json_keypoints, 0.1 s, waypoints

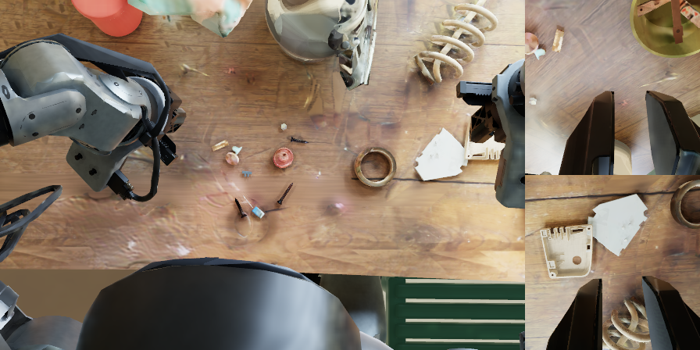R 216 -216 142, -19 0 -98, 4 100 0, 19. L 232 106 82, 17 -15 -97, 68 73 0, 16. Camera 141 -4 705, 4 1 -100, 5 -100 -1
{"right": {"points": [238.9, -216.5, 259.4, 214.7, -235.2, 141.7, 216.4, -196.7, 141.6]}, "left": {"points": [212.5, 124.1, 198.8, 244.7, 118.8, 81.9, 220.1, 92.5, 81.9]}}

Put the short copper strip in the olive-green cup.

{"right": {"points": [237.8, -216.2, 259.3, 214.3, -234.5, 141.6, 216.1, -196.8, 141.4]}, "left": {"points": [209.8, 123.1, 200.4, 241.5, 119.7, 83.1, 216.1, 91.9, 83.1]}}
